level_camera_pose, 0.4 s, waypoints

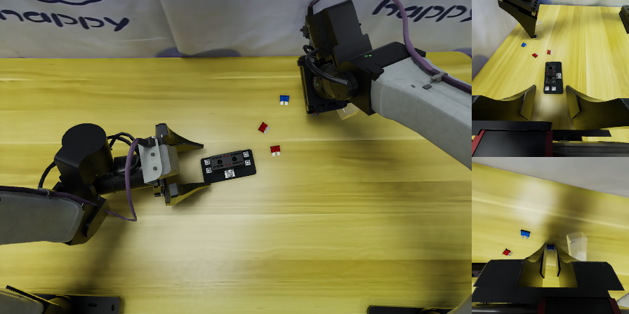R 149 613 257, -7 91 40, 98 -1 19, 18. L -70 593 126, 95 24 21, 21 4 -98, 68. Camera 629, -1 97 23, 100 1 0
R537653314493591540598499519018 L482648281595524521521504402068

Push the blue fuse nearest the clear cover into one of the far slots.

R537654314492591540598500519006 L483650281595523521520504402070
